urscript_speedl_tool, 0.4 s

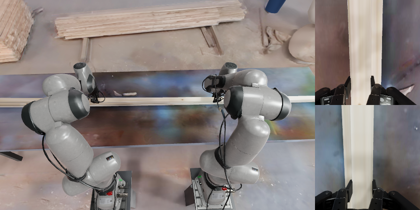R 414 1074 728, 0 100 2, 2 2 -100, 39. L -435 1060 712, -1 100 1, -2 -1 100, 38. Camera 1178, 0 85 53, 100 0 0

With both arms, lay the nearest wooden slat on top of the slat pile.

speedl(in_tool([0.000, -0.025, 0.057, 0.00, 0.00, 0.00]), a=5) # right
rq_move(255) # right
speedl(in_tool([0.001, 0.023, 0.056, 0.00, 0.00, 0.00]), a=5) # left
rq_move(255) # left
